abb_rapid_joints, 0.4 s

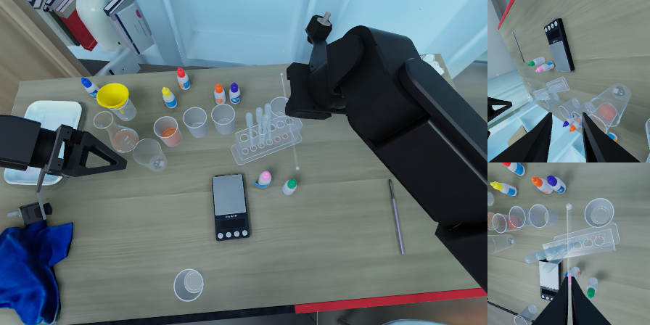R joints -68 25 64 -71 -84 -32 74, 590 -119 185, 18 35 -92, 14 -93 -33, 3. L joints 58 -45 -63 82 -66 -11 66, 493 176 162, 2 -72 -69, 18 68 -71, 31. Camera 356 -42 566, 33 1 -94, 2 -100 0
T_ROB_R: MoveAbsJ [-68.0,25.3,63.5,-71.5,-83.5,-32.5,74.4], vmax, fine, tool0;
T_ROB_R: g_MoveTo 2.8;
T_ROB_L: MoveAbsJ [57.6,-45.0,-62.7,81.8,-66.1,-11.2,66.4], vmax, fine, tool0;
T_ROB_L: g_MoveTo 31.2;

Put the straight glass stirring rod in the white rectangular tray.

T_ROB_R: MoveAbsJ [-68.9,19.9,62.4,-76.1,-85.4,-43.6,70.4], vmax, fine, tool0;
T_ROB_R: g_MoveTo 0.0;
T_ROB_L: MoveAbsJ [58.3,-44.6,-62.6,82.0,-65.7,-11.4,66.4], vmax, fine, tool0;
T_ROB_L: g_MoveTo 32.5;
